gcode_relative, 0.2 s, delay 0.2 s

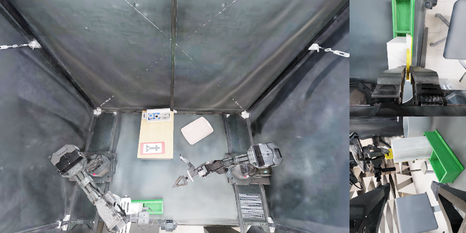R -122 -22 177, -44 88 -19, 7 -18 -98, 61. L -256 206 209, 0 0 -100, -100 -5 0, 5. Camera -164 1 1135, 44 -2 -90, 1 -100 3

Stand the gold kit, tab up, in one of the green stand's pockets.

T1 G91 G1 X0.0 Y0.0 Z0.0 A0.0 B0.0 C0.0 S61.5
T2 G91 G1 X0.1 Y-0.4 Z-4.1 A-0.2 B0.1 C0.0 S0.0
